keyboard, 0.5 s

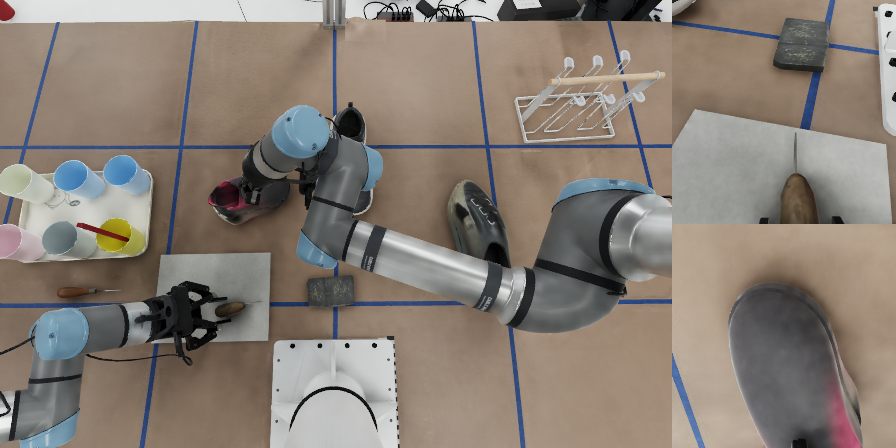R -198 752 304, -49 87 7, -3 6 -100, 0. L -246 835 37, 60 79 15, 24 0 -97, 46. Camera 859, 1 96 27, 100 -1 0

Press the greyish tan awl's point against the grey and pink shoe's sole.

R> x1 L> x4
